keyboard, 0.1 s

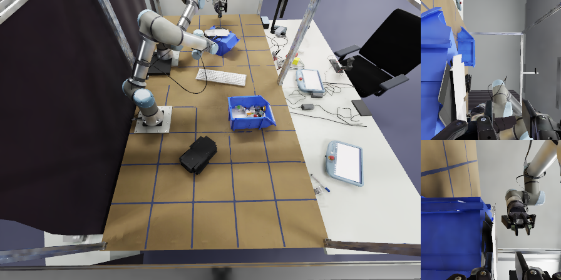R -48 838 1522, 22 10 97, 4 -99 10, 28. L 92 785 1828, 16 -8 -98, 4 -100 8, 35. Camera 1018, -1 87 49, 100 1 0

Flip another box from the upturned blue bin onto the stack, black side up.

R> f1 w2
